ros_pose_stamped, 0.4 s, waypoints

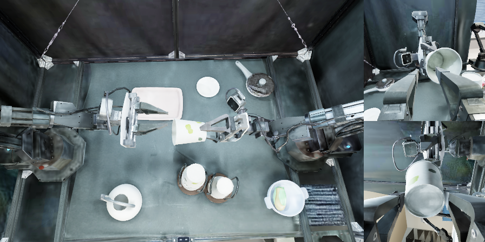R -4 -54 277, 0 99 17, -2 17 -99, 49. L 28 45 294, -7 -98 17, -100 7 -1, 26. Camera -175 9 838, 34 -2 -94, -4 -100 1
right_pose: {position: {x: -0.0038, y: -0.0542, z: 0.2775}, orientation: {x: -0.645, y: 0.008, z: 0.008, w: 0.764}}
right_gripper: {position: 0.0493}
left_pose: {position: {x: 0.0281, y: 0.0448, z: 0.2939}, orientation: {x: 0.435, y: -0.473, z: 0.525, w: 0.558}}
left_gripper: {position: 0.0261}

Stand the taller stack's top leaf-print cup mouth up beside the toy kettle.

right_pose: {position: {x: -0.0001, y: -0.0540, z: 0.2733}, orientation: {x: -0.649, y: 0.008, z: 0.000, w: 0.761}}
right_gripper: {position: 0.0435}
left_pose: {position: {x: 0.0268, y: 0.0328, z: 0.2911}, orientation: {x: 0.433, y: -0.475, z: 0.525, w: 0.558}}
left_gripper: {position: 0.0255}
